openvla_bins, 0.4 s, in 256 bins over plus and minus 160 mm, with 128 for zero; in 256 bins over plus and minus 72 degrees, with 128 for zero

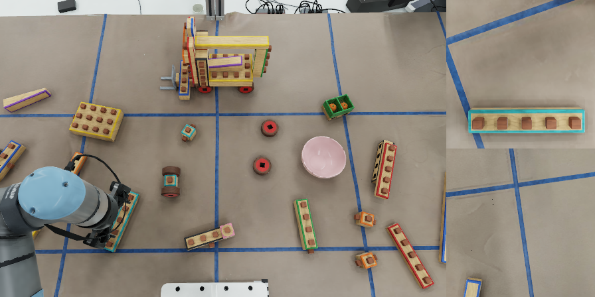R 770 -30 666, 4 42 90, 99 11 -10, 88. L -257 173 713, 0 35 94, 33 -88 33, 82. Camera 805, 0 -35 -94

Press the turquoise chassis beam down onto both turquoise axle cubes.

128 128 128 128 128 128 255 116 135 150 128 128 127 241
